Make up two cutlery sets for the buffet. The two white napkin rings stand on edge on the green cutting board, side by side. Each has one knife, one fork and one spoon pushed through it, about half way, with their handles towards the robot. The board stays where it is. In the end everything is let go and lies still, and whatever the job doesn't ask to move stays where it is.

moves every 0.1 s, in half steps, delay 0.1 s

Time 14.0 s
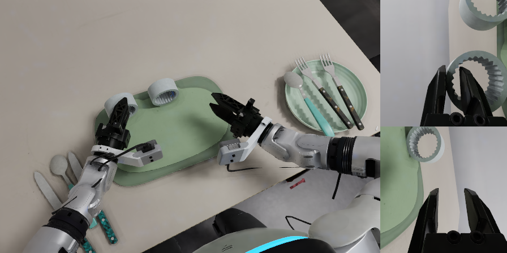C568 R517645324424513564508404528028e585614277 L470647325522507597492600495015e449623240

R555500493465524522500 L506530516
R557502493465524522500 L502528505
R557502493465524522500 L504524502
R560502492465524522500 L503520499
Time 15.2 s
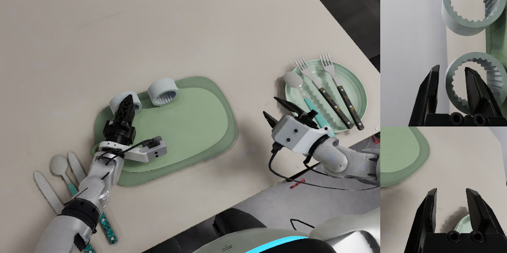C568 R548646321447534578555444562033e593595267 L471652328522508597490599494029e453625243

R570512493464528519500 L506504485
R572510493464530519500 L508500471
R572510493464530519500 L510496461
R575510492464530518500 L507486453
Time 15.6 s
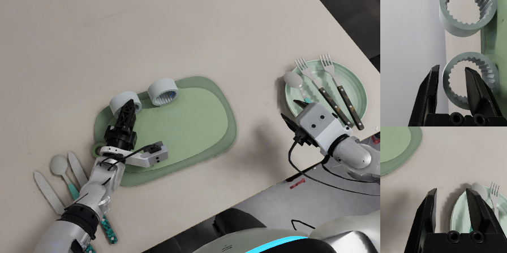C568 R558647319453544576569465563033e592589265 L471653323521509597490599493029e451625240

R577512491464530518500 L506478455
R577512491465530516500 L504478465e485494463
R572510493469528513500 L503480477e491498475
R561510495476524510500 L500480489
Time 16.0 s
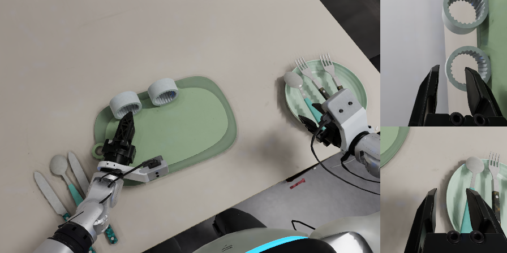C568 R568648318457554572580485559033e591584264 L472650316522510597490599492029e448623234

R555512493480520507500 L499484497
R551510493483518504500 L500494500
R548508494484518502500
R544508494485516500500
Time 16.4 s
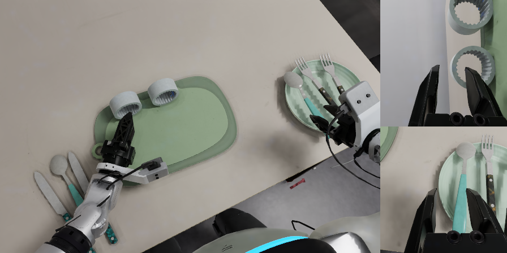C568 R573649317459559570584495553033e590582263 L472649316522509597490599493029e447623233

R542508494487514501500
R536506496492512499500
R536506498492512499500
R536504496491512501500
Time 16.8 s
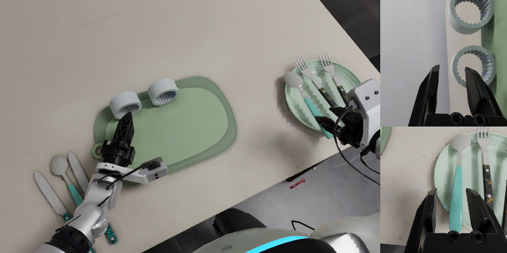C568 R575650316460561568586500550033e590582263 L471648316522509597490599493029e447623233

R538504497492512499500
R532504496494510498500
R527504498495508496500
R524502499498508495500
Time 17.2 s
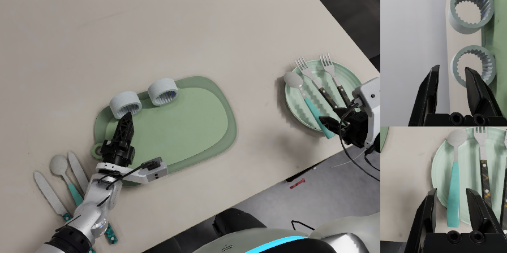C568 R577650316460563567587503548033e590581263 L471648316522509597490599493029e447623233

R524502499498506495500
R522502500500506496500
R522502500500506496500
R518502499500506496500
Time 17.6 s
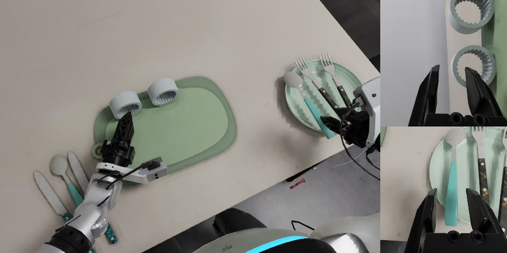C568 R578650316462564567588503547033e590581263 L471648316522509597490599493029e447623233

R512502498
R507502499
R503502497
hold
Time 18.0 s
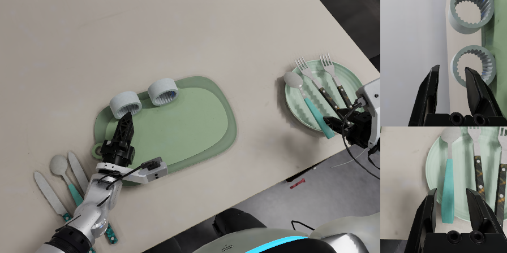C568 R580650316463564568589502546033e590581263 L471648316522509597490599493029e447623233

hold
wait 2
R497510503 L491494490501498498500
R492520508500504500500 L482486480
R488538512500504500500 L476482468500494489500
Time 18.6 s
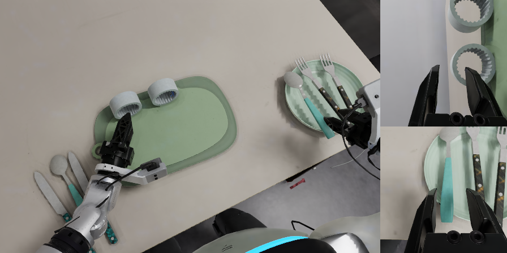C568 R580652316465564568590502544033e590583263 L470648314521509597489599493029e446622231

R483548515500504500500 L475480461498488480500
R487546516 L481488464498482469500
R492536514 L483494469498476464500
R494524510 L486500472499474461500
